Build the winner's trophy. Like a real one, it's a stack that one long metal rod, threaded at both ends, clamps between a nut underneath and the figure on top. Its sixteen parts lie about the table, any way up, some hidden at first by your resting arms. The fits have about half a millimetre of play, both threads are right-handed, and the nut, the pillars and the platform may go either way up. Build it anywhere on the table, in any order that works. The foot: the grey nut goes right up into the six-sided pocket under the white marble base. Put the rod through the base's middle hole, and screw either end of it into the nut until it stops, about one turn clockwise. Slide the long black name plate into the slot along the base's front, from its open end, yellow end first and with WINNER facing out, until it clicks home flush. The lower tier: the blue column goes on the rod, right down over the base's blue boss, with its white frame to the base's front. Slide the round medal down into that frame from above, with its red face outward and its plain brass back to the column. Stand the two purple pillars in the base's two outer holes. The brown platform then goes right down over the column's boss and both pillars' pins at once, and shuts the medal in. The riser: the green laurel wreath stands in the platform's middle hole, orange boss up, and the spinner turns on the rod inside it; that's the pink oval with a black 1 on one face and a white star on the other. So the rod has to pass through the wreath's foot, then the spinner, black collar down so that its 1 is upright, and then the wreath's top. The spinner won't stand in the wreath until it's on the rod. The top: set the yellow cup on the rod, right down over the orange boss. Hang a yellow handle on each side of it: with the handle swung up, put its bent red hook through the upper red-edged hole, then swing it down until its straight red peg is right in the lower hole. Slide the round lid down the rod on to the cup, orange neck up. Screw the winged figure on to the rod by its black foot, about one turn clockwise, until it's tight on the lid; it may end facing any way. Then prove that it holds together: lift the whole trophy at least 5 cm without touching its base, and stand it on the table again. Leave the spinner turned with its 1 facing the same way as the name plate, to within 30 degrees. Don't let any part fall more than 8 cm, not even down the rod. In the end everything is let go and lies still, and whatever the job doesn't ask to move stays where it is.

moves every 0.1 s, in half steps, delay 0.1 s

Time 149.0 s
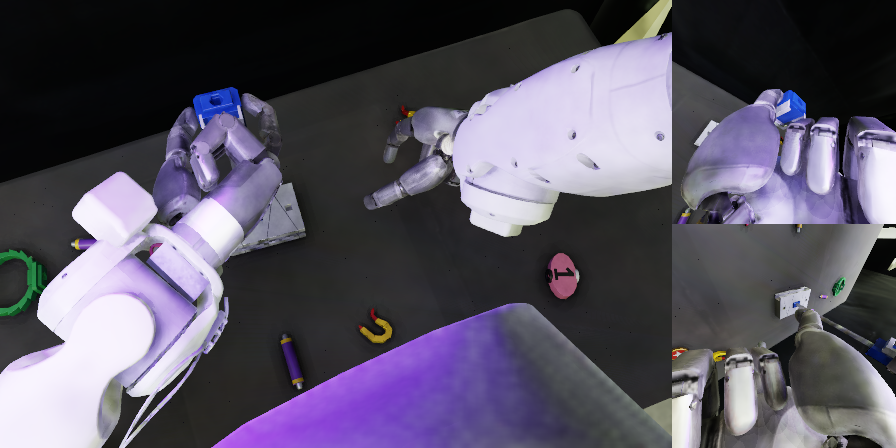C568 R516660330445582483466460415072e565544288 L473622329474499597597501526040e417620212

hold
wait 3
L499512502
L499524502
L500528500
L500526500
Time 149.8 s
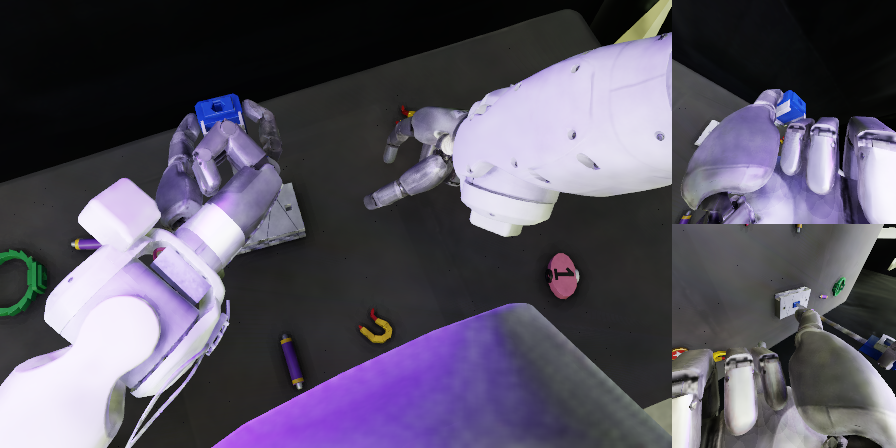C568 R516660330445582483466460415072e565544288 L473626330474498597597501526040e418622211

L500526500
L500528500
L500530500
L500528500
L500518500
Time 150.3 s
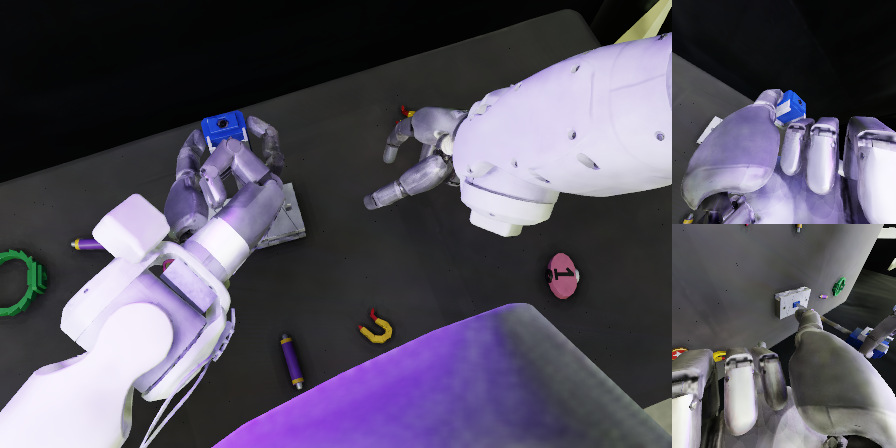C568 R516660330445582483466460415072e565544288 L472633330474499597597501526040e419623210

L500518500
L498524499
L498528499
L499528502
L500528500
